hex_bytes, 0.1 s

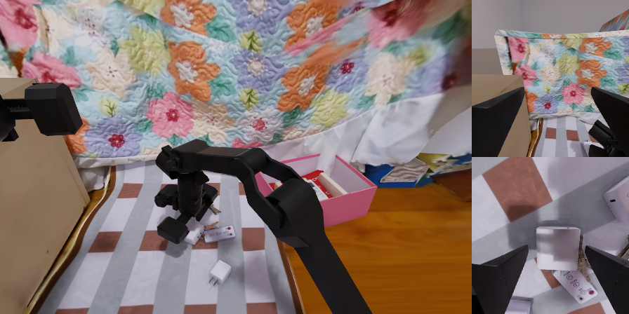R -122 536 469, -11 99 5, 43 0 90, 75. L -303 124 359, -12 -4 99, 99 1 12, 86. Camera 569, 0 55 84, 100 0 0

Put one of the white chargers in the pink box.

7FA7FE81380080080024B800800800800800800000
